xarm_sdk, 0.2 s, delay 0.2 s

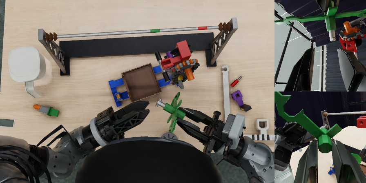R 175 -66 208, 46 88 13, 87 -42 -26, 16. L 187 8 220, 45 -85 27, 54 2 -84, 32. Camera 109 20 821, 18 0 -98, 2 -100 0
right.set_servo_cartesian([175.5, -66.4, 207.6, -63.2, -73.2, -53.4])
right.set_gripper_position(162)
left.set_servo_cartesian([187.3, 7.9, 220.1, -72.2, 27.8, -143.7])
left.set_gripper_position(331)

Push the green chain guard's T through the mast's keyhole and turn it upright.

right.set_servo_cartesian([158.1, -92.0, 204.9, -131.1, -84.7, 3.3])
right.set_gripper_position(0)
left.set_servo_cartesian([188.0, 16.3, 218.5, -74.7, 27.7, -143.5])
left.set_gripper_position(338)
